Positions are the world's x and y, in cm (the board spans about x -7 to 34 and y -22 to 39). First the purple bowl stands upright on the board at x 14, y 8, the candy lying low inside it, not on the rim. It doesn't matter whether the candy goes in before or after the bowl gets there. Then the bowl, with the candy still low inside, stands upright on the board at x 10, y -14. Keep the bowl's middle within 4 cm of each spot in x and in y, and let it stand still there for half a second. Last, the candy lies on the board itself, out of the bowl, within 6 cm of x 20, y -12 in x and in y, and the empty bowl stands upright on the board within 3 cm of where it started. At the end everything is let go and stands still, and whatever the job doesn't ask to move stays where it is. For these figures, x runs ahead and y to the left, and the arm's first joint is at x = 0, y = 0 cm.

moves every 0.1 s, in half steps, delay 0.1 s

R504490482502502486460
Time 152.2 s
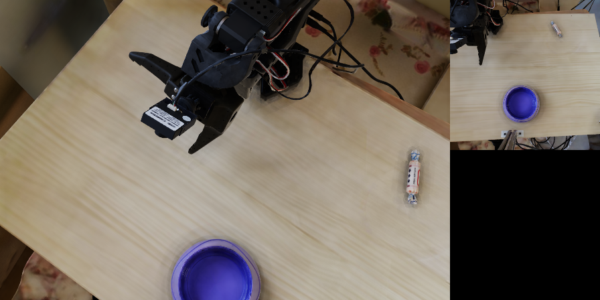C574 R484639295463582456581506442115

R511484467506506474460
R518478443513518456460
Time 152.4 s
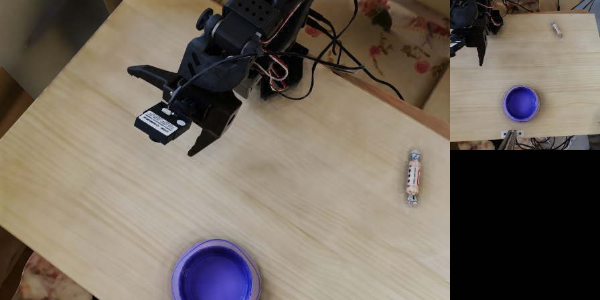C574 R485637292469586459580500440086

R514486448511518465460
R519484427522526462460
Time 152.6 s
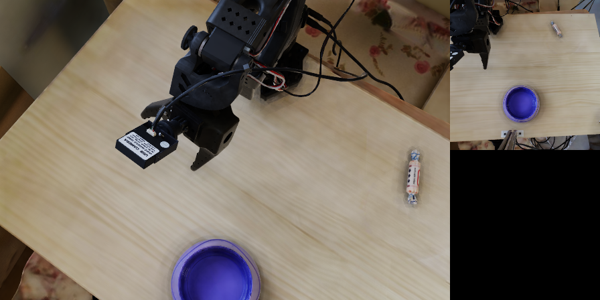C574 R486636287479591465575492434060

R526490407536548454471
R526498400543556461487
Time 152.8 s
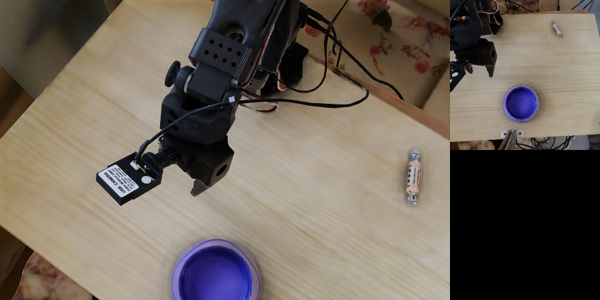C574 R488634277489597476561487421035

R518504433531538478500
R515510452523528488500
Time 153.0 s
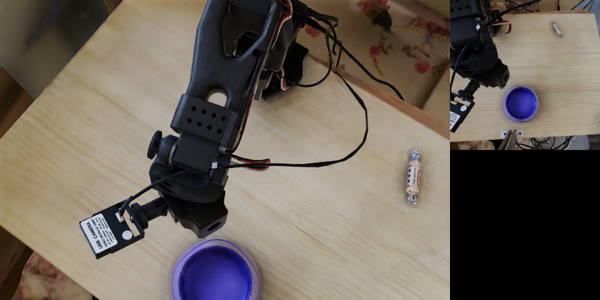C574 R489634271495599486550491414032

R514514462521526492500
R511508477512514496500
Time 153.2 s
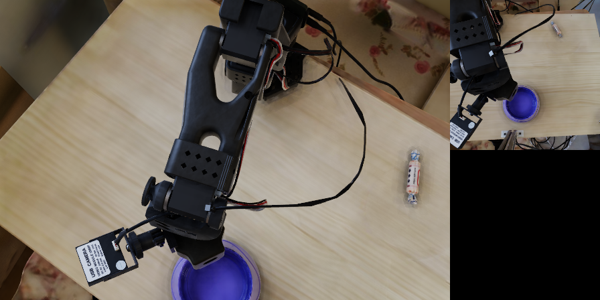C574 R490635265499600496537497407032

R507500492
R505500504
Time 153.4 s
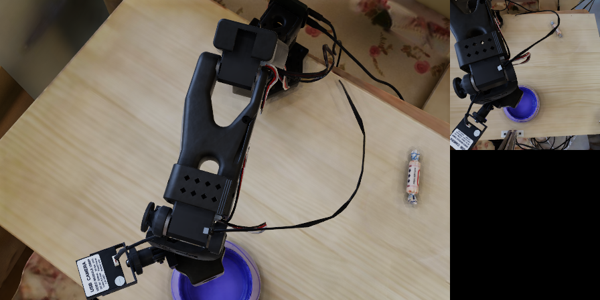C574 R490635264499600496537497407032

R505502504
R507502502
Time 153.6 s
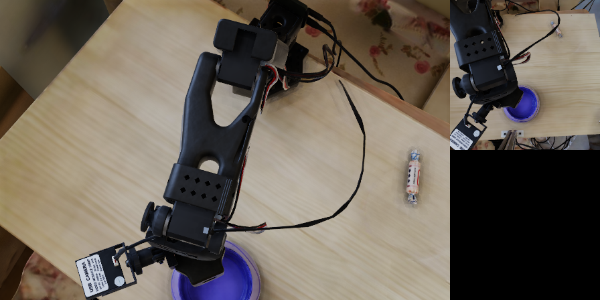C574 R490635264499600496537497407032

R507502502
R504502502
hold
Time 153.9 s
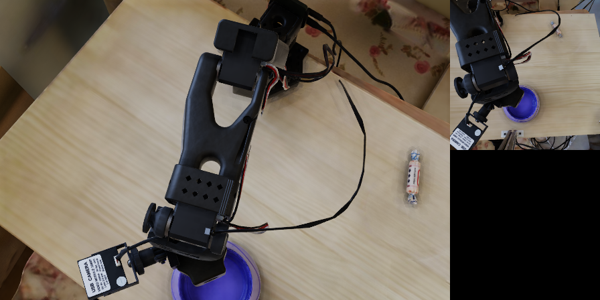C574 R491635265499600497537498407032

hold
hold
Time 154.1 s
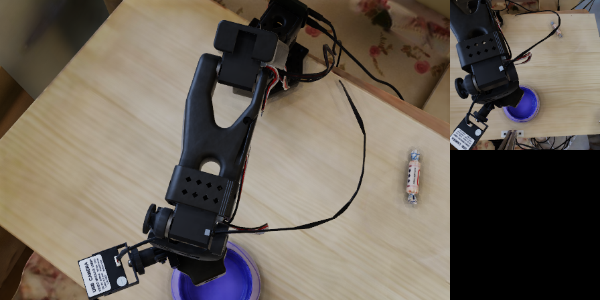C574 R491635265499600498537498407032

hold
R500512500
R501526502
R500538503
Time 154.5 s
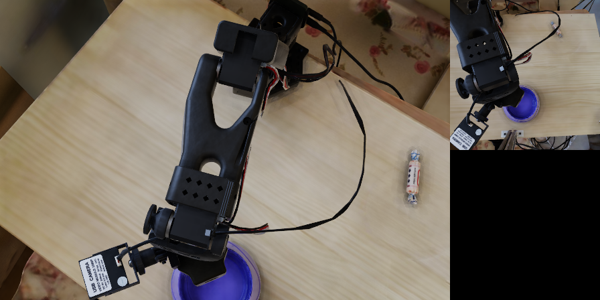C574 R491637265500600498537498407032

R501540502
R499530506
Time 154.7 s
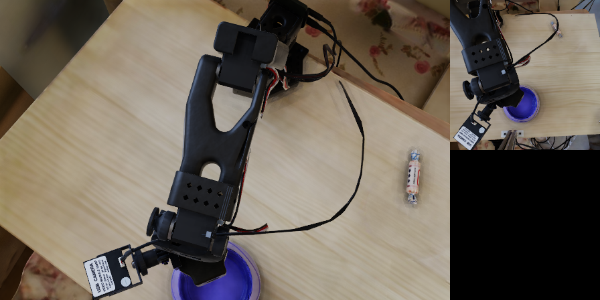C574 R491640265499600498537498407032

R498520507502502499500
R498510504502502499468
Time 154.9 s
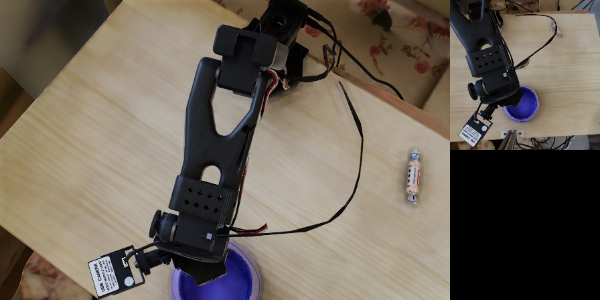C574 R491643265500600498537499407032

R500506503500502500468
R498504501500502500480
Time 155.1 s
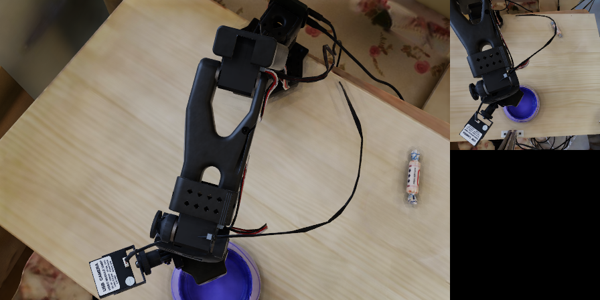C574 R491644265500600499536499407009

R498502501500500500492
R498502501500500500492
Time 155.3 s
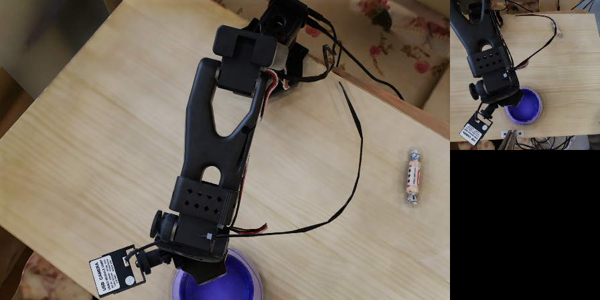C574 R491644265500600499536499407009

R498502501500500500492
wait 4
R500474503
R500446500
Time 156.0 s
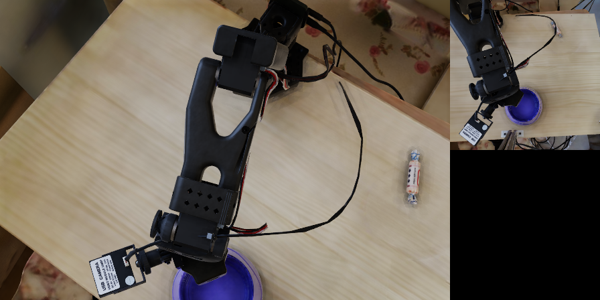C574 R491643266500600500536500407009

R504454512
R507468520492500503492
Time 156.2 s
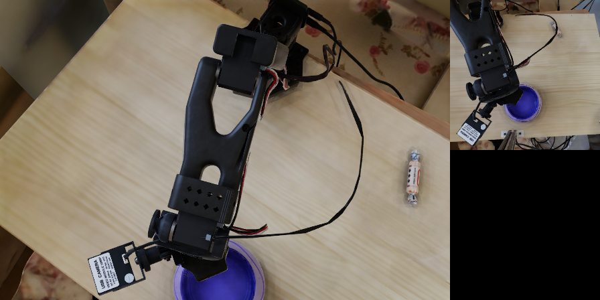C574 R491638266500600499536499407009

R519486560
R526490583
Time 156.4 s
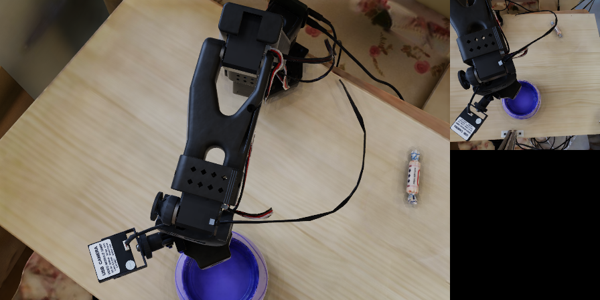C574 R493637273500600501536501407009

R529498590498498501492
R529506588
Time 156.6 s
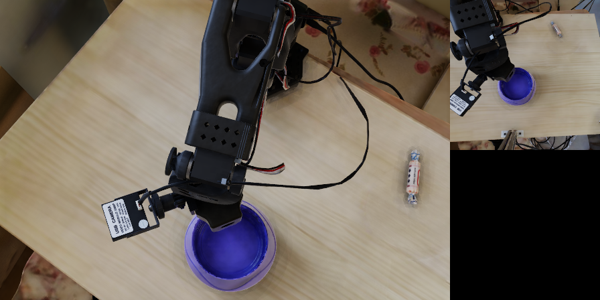C574 R496637283500600502536502407009

R523508562
R514508537
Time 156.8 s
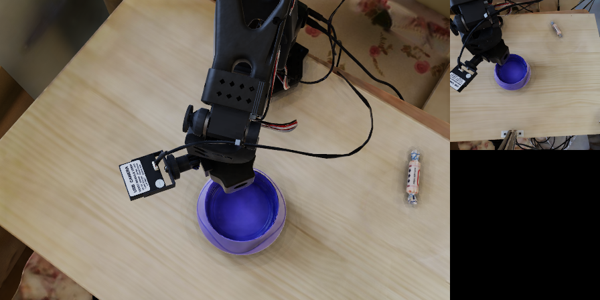C574 R499639291500600503537502407009

R505518514494498502492
R502528499
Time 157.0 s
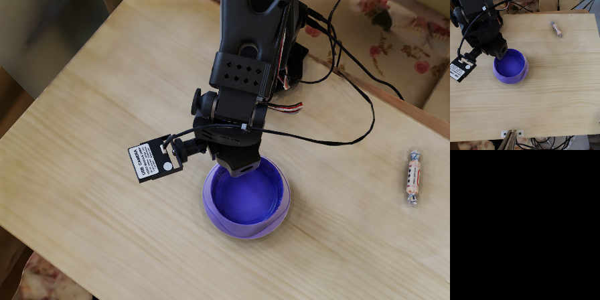C574 R500641293500600501537501407009

R500522497
R502514499
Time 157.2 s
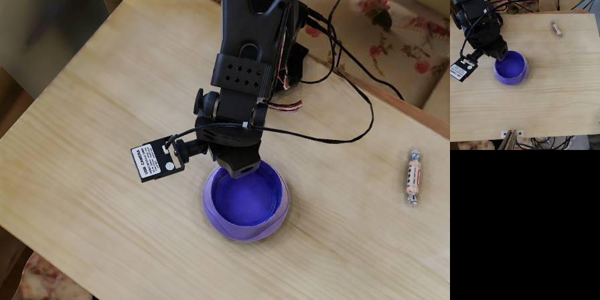C574 R500643292499600499537499407009

R500506497
hold
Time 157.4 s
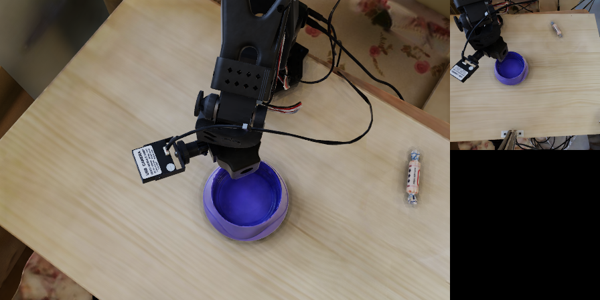C574 R500644292499600499537499407009

hold
hold
R500502497500498500522
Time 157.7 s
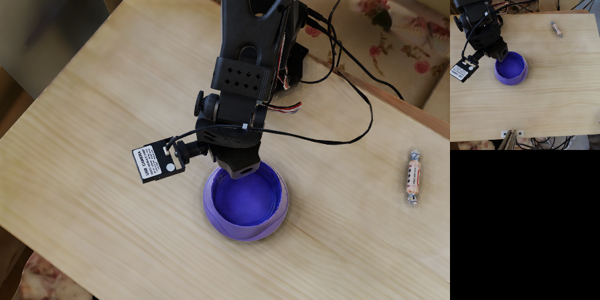C574 R500644292499600499537499407009

R502502499500498500522
R501500502502500499517
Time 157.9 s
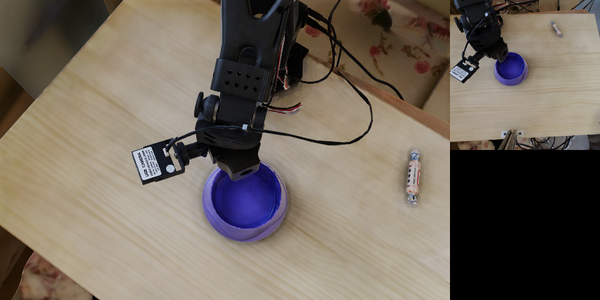C574 R500644292499600499537499407025

hold
hold
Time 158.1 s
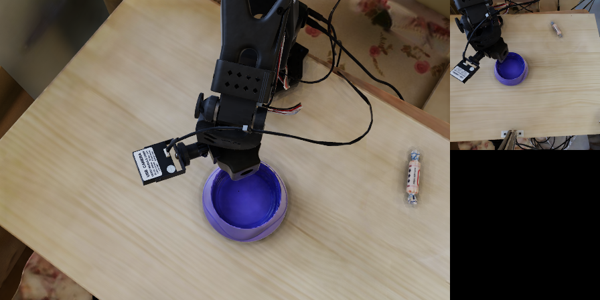C574 R500644292499600499537499407029

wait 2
R502490493498496501500
R505482489500494500500
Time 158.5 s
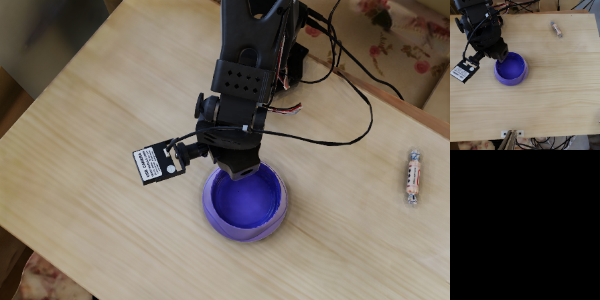C574 R500644292499600499538499408029

R501460492
R500444497
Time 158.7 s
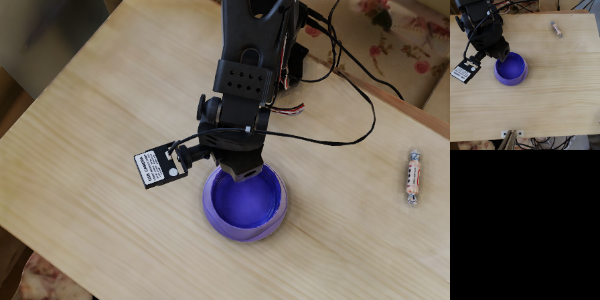C574 R500641292500600502539502408029

R514460492496486501500
R531480492496472501500
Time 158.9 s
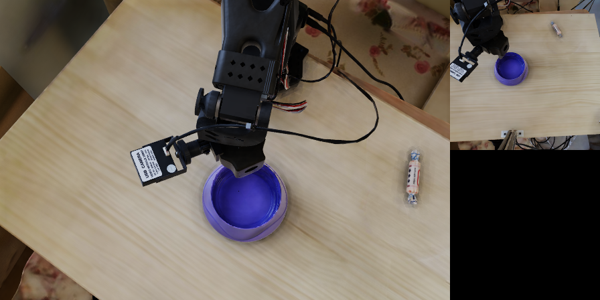C574 R502636291500600501543501410029

R567488493497448500500
R592490490496428498500
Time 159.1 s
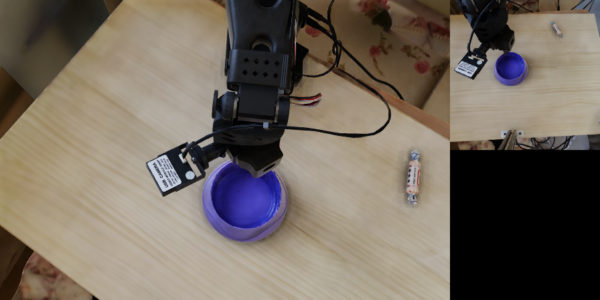C574 R508635290500600500559500419029

R606496489499424498500
R613504489502428499500
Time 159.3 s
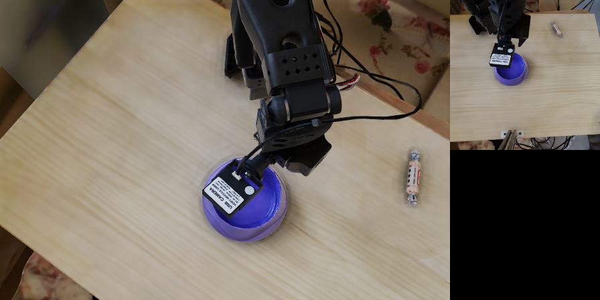C574 R519635290500600500580500440029

R617510491500438500500
R619514487499450498500
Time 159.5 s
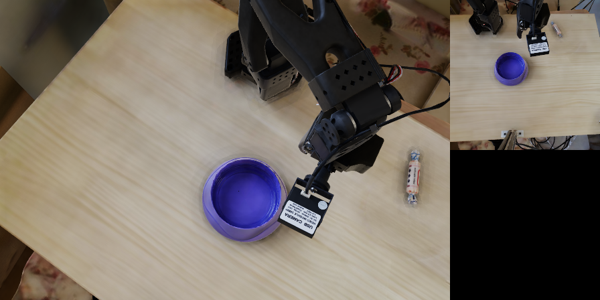C574 R532636289500600502592501461029

R615518488499464498500
R612524487498474497500
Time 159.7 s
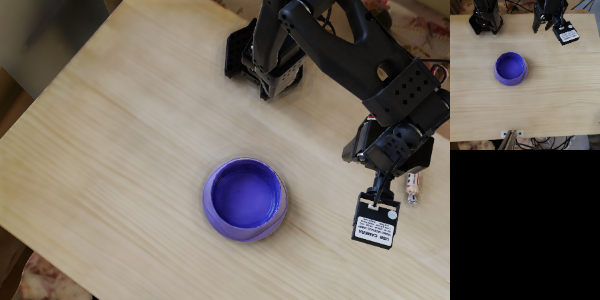C574 R544638288500600502597500475029

R580520491498484497500
R549514496499492498500
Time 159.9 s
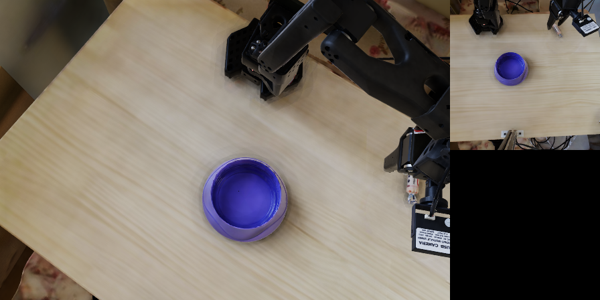C574 R554640286502600500598498482029

R522506496
R506502498
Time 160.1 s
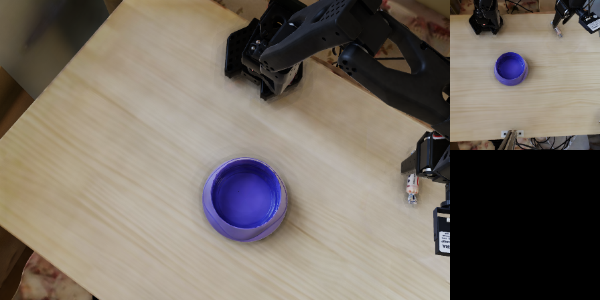C574 R557641286502600500599498484029

hold
hold
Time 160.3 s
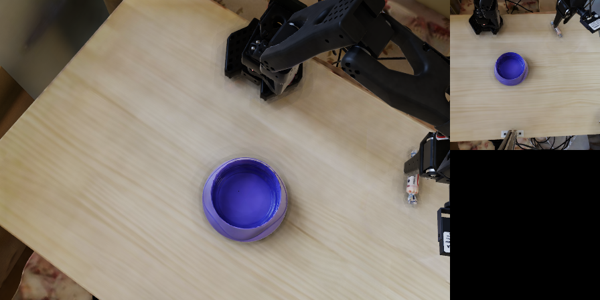C574 R557641286502600500599497484029

hold
hold
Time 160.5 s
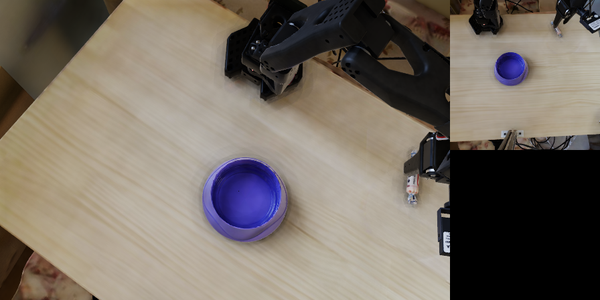C574 R557641286503600500599497484029

hold
hold
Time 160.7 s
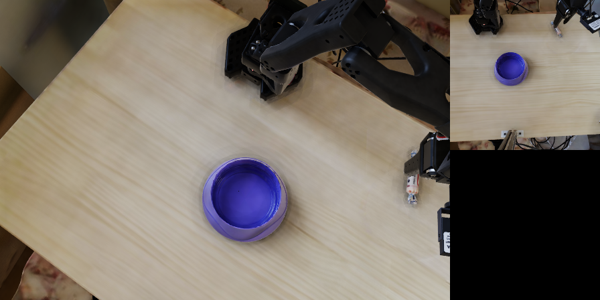C574 R557641286503600500599497484029

R498516501
R498534501
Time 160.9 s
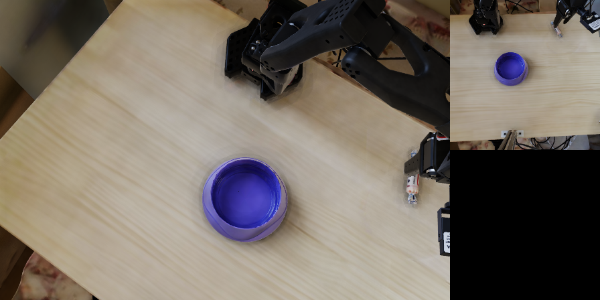C574 R557641286502600500599498483029

R497532500
R497524502
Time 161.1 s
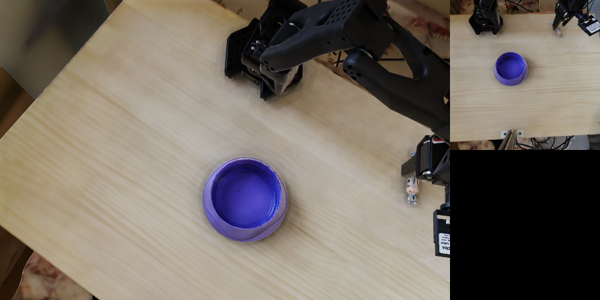C574 R557645286502600500599498483029

R498512501500500500471
R498506501501500502471
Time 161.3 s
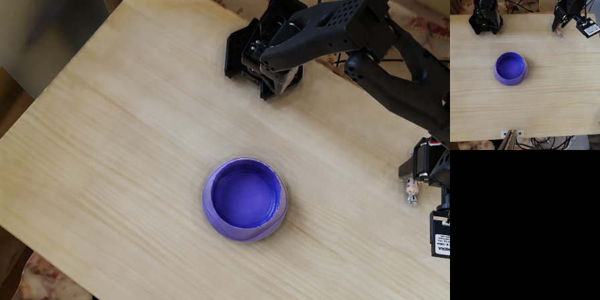C574 R557646286502600500599498483018

R500504500500500500483
R497504500500500500489
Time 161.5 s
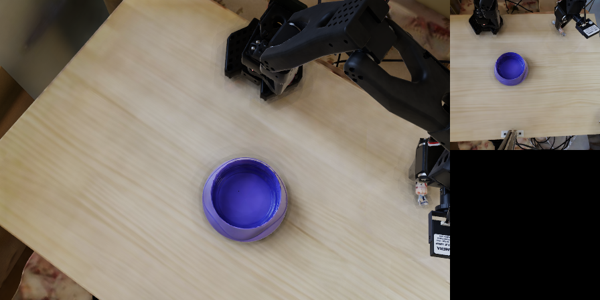C574 R557646286502600500599498483012

R500504500500500500489
R500504500500500500489
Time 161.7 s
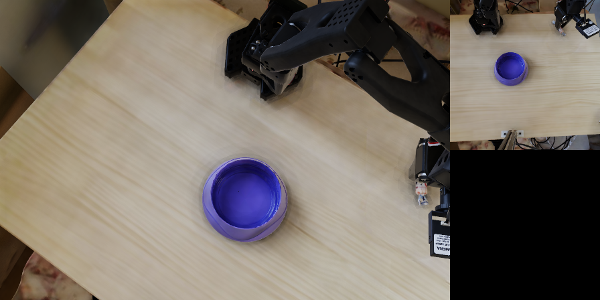C574 R557646286502600500599498483012

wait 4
R500480500
R500460500
R485460496499494498490
R472468493498488497490
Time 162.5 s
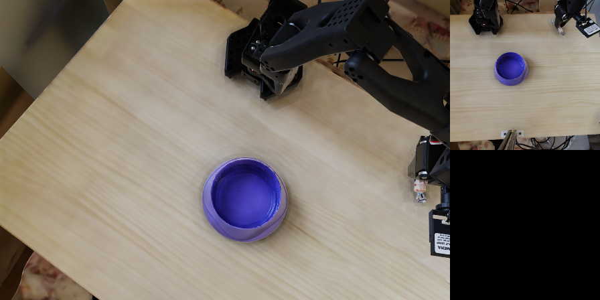C574 R556643286502600500599498484012

R433470490499478498490
R405464485499472498490
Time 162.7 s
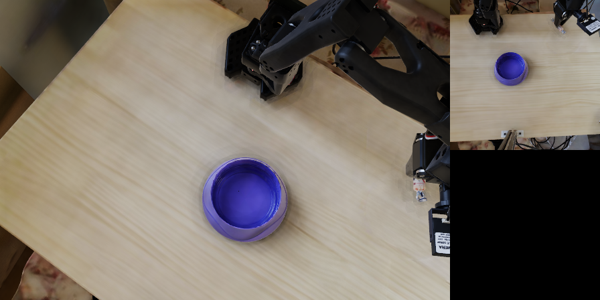C574 R549640286500600502600500494012

R394468483499478498490
R391474486499480498490
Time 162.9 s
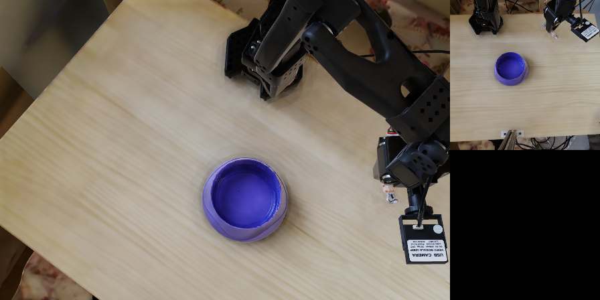C574 R541638284500600501600500501012

R389478487499488498490
R389484487497494500490
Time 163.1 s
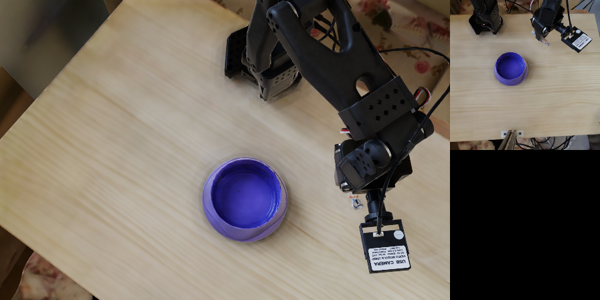C574 R527636282501600499600499509012

R389490490
R391494490498498501490
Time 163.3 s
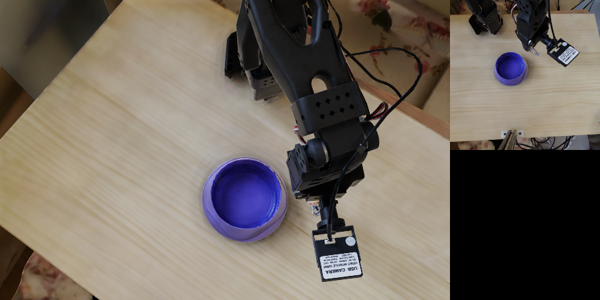C574 R514635280501600499599499511012

R424498494
R453500497
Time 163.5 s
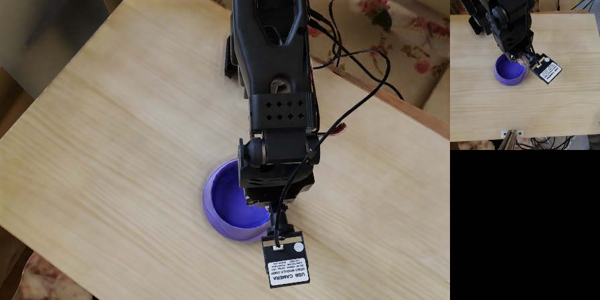C574 R505635279500600499599500511012

R477498499
R493496500
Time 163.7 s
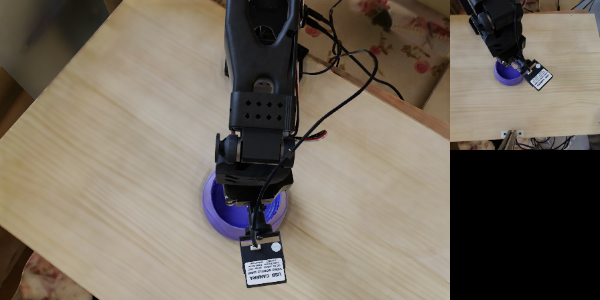C574 R503635280500600499599500511012

hold
R498496501
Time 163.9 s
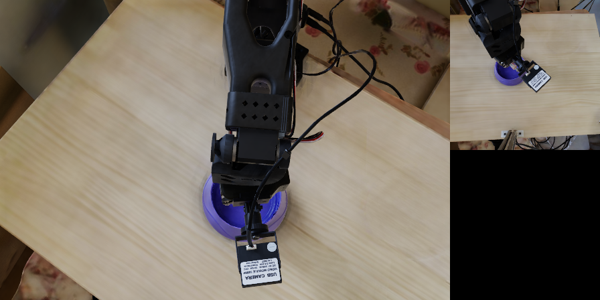C574 R503635280500600499599500511012

hold
R497496500
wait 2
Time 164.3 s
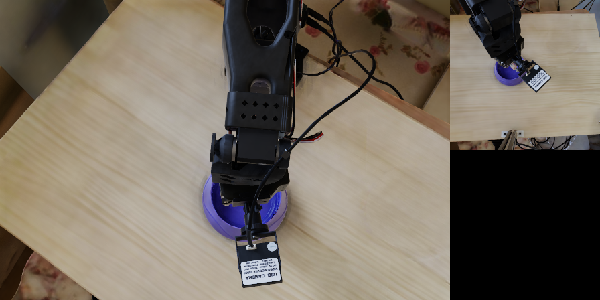C574 R502635280500600499599500511012

hold
R500514500
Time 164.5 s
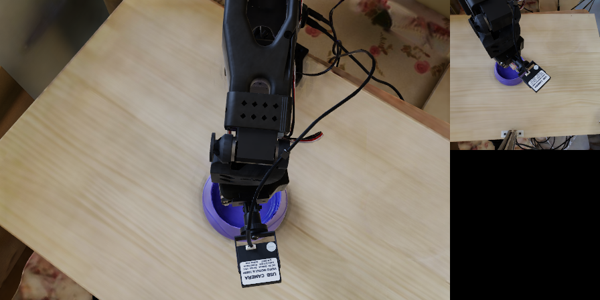C574 R502635280500600499599500511012

R500532503
R499542506
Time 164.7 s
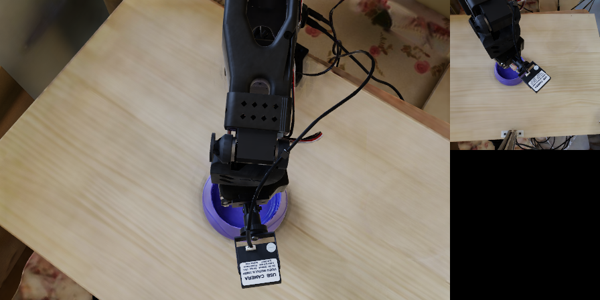C574 R502637279500600497599501511012

R499548506
R501536504
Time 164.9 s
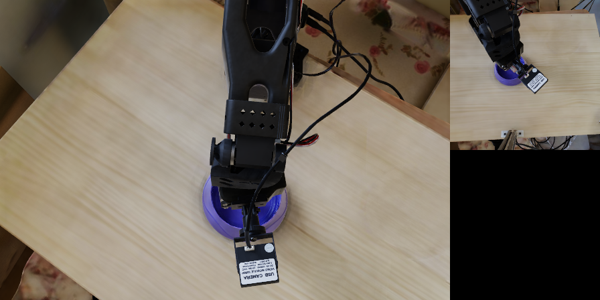C574 R502642279500600497599501511012

R501524504
R500512503503500500515
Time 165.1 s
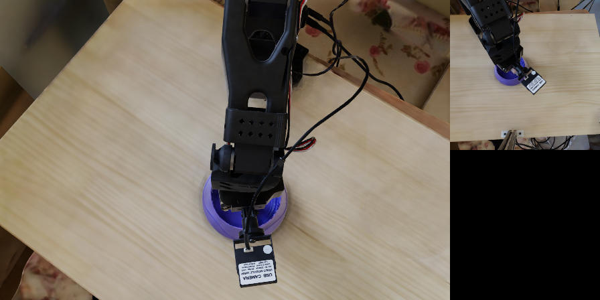C574 R502644279500600497599501511012

R501504504503500500515
R500502503502500499512
